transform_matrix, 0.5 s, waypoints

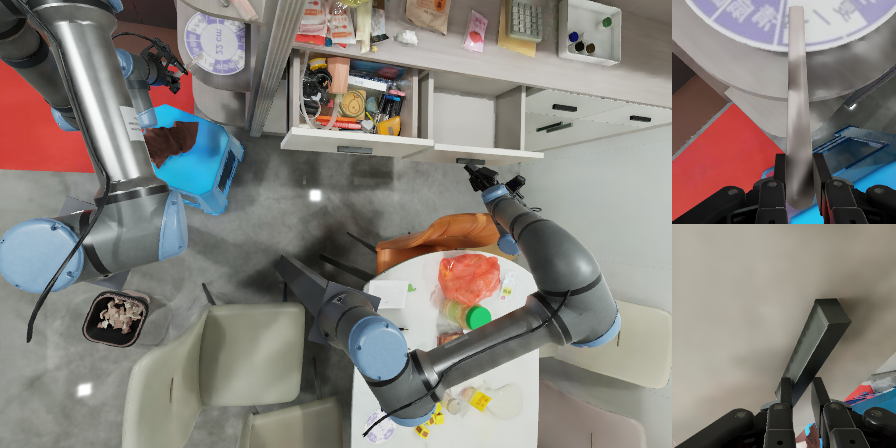R 594 -616 -117, 47 81 -35, -18 -30 -94, 16. L 526 396 -382, 38 -18 -91, -43 -90 0, 20. Camera 158 65 848, 8 -29 -95, 33 -89 30
right matrix: 0.864 -0.176 0.472 0.594 -0.504 -0.305 0.808 -0.616 0.002 -0.936 -0.352 -0.117; gripper: 0.016
left matrix: 0.820 -0.426 0.381 0.526 -0.387 -0.905 -0.180 0.396 0.421 0.000 -0.907 -0.382; gripper: 0.020

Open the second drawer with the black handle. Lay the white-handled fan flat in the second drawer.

right matrix: 0.864 -0.183 0.469 0.583 -0.504 -0.311 0.806 -0.619 -0.001 -0.933 -0.361 -0.113; gripper: 0.040
left matrix: 0.761 -0.544 0.353 0.432 -0.493 -0.839 -0.230 0.407 0.421 0.000 -0.907 -0.359; gripper: 0.000
